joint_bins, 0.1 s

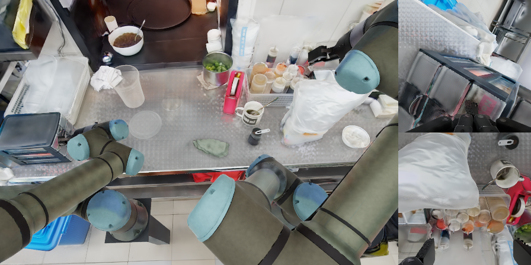R joints 45 -128 111 -96 -70 -40, 372 -368 420, 50 0 -87, 1 100 0, 88. L joints 64 -110 153 -97 -32 -66, 282 576 129, 9 90 -42, -41 41 81, 0. Camera -140 19 920, 49 1 -87, -3 -100 -2

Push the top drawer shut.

128 128 128 128 128 128 255 124 129 127 133 126 123 1
